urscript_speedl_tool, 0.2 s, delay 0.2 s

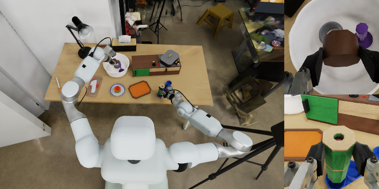R 169 1108 705, -42 38 82, 89 0 45, 38. L -226 1101 949, 21 84 51, 72 21 -66, 50. Camera 1243, 1 87 50, 100 -2 0

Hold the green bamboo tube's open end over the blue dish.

speedl(in_tool([0.002, 0.001, -0.001, 0.00, 0.00, 0.00]), a=5) # right
rq_move(255) # right
speedl(in_tool([-0.075, 0.035, 0.159, 0.00, -0.04, 0.02]), a=5) # left
rq_move(235) # left
